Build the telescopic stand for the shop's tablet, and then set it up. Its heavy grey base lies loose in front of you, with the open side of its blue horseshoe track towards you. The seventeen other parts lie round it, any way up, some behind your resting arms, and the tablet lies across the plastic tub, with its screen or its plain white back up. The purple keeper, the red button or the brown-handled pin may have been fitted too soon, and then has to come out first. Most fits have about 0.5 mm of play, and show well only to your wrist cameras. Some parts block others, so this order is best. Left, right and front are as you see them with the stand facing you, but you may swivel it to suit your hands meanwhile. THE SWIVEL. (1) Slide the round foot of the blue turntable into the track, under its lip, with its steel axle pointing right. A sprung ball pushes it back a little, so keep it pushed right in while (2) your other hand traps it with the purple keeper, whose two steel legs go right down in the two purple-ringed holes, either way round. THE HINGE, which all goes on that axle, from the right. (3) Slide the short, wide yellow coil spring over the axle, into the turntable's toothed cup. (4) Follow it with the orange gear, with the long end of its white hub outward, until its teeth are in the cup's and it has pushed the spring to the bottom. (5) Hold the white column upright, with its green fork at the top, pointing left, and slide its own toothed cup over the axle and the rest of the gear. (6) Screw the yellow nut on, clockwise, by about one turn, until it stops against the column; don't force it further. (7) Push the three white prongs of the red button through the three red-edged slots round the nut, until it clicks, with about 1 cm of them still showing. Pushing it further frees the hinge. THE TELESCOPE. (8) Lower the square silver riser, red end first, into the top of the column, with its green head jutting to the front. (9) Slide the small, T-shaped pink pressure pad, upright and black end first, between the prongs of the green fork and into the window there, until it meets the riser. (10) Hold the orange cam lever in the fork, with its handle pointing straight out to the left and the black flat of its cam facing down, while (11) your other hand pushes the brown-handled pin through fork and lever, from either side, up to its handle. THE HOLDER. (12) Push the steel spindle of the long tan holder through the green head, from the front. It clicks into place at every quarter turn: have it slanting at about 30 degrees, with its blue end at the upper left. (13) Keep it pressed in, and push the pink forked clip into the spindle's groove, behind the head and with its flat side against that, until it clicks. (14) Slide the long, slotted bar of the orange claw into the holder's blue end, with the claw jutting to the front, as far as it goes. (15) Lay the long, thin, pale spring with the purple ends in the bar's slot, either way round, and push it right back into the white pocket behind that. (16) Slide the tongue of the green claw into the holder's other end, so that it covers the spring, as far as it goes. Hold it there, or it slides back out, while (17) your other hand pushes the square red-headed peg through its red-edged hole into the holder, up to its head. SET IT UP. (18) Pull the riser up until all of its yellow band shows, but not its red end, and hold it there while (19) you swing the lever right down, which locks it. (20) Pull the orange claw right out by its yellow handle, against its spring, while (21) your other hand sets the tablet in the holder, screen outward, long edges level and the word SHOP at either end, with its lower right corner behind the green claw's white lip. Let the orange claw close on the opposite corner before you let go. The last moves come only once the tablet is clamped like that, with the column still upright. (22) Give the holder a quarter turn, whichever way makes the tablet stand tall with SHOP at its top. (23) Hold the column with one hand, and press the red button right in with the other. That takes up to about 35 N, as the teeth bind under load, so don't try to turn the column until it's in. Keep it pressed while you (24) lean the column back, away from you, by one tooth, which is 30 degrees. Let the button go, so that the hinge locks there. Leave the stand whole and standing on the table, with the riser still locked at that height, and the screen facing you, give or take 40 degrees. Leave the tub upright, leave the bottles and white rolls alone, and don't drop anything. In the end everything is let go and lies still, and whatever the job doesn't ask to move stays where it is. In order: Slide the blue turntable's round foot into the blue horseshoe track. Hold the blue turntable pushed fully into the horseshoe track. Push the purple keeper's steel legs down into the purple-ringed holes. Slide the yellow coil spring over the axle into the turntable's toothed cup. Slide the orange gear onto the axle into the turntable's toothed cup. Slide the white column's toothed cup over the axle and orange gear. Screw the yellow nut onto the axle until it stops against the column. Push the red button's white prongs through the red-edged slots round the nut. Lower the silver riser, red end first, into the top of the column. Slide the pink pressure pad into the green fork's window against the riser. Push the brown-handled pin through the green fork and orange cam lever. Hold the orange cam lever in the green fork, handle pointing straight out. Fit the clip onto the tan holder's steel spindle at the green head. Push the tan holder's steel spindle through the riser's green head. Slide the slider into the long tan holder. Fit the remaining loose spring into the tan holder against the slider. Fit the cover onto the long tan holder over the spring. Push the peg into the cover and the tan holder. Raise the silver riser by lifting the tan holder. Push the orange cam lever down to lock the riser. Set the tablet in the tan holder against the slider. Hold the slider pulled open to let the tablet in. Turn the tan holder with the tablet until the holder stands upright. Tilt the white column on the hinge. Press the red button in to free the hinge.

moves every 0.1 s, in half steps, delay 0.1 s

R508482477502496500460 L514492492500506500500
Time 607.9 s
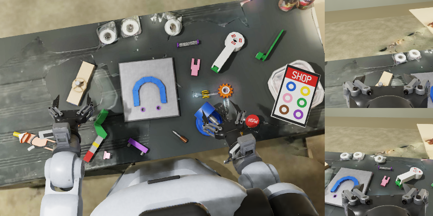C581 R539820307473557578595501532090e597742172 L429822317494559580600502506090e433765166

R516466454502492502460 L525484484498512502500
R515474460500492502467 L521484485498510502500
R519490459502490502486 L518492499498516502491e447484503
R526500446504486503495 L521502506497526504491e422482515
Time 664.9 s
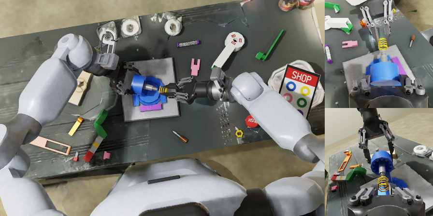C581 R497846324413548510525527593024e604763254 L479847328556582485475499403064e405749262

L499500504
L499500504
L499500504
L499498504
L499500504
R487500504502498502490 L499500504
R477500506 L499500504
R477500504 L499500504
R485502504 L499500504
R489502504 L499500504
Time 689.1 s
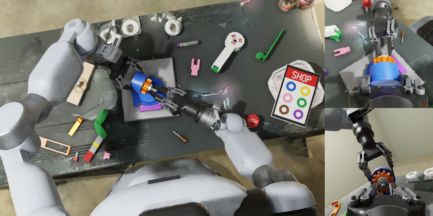C581 R487845326411500546542541581027e576779236 L479847330552581473454500411064e413744274

R493498505e504498513
R493498505498498502490e504498515
R496500501495498503490
R498498502500500500490
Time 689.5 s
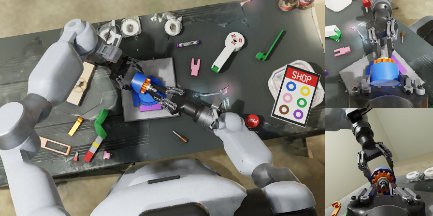C581 R486845326411500546542542581027e576779237 L479847330552581473454500411064e413744274

R497498504505500497490
R497498504507500497490
R498498502507500497490
R497500504
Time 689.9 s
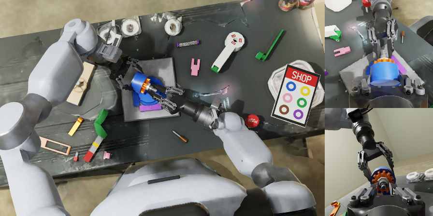C581 R486845327411500546542540582027e576779237 L479847330552581473454500411064e413744274

R495498503500500500490
R493498505
R491500507498500502490
R495500505
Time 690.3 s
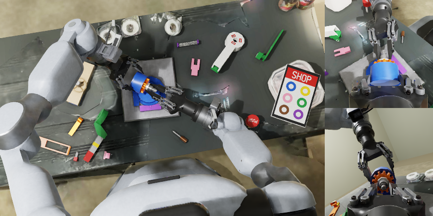C581 R485845327411499546542540581027e576779238 L479847330552581473454500411064e413744274

R497498504e505498509
hold
hold
hold
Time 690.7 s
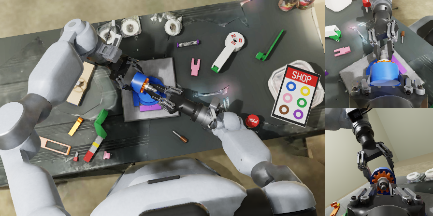C581 R485845327411499546542541581027e576779238 L479847330552581473454500411064e413744274

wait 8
R500500500500500500514
R500500500500500500508
R500500500500500500506
hold
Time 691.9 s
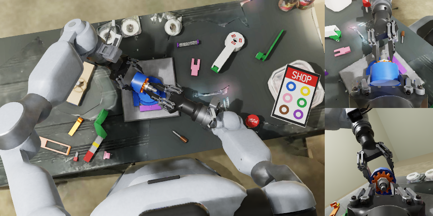C581 R485845327411499546542540581034e576779238 L479847330552581473454500411064e413744274

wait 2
R525502486
R549502474
R565504466498500500514
R567506465498498498514
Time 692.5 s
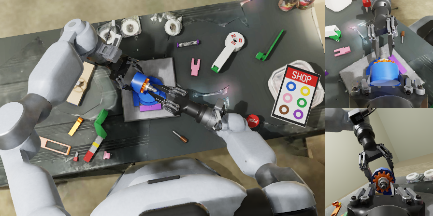C581 R490845325411499546542540581036e580778236 L479847330552581473454500411064e413744274

R556490469503492492510
R549476476507488485500
R534466492510482479500
R522464502512478476500
